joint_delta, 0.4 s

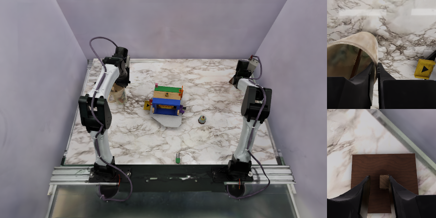R joints -10 134 95 5 27 17, 587 -472 42, 65 -57 -49, -66 -75 -1, 30. L joints -8 116 109 -58 -6 -7, 456 255 139, 42 5 -91, 2 -100 -5, 5. Camera -162 46 951, 50 -1 -87, -1 -100 1

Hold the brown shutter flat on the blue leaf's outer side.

R495505503495501494501 L480580653454505535495
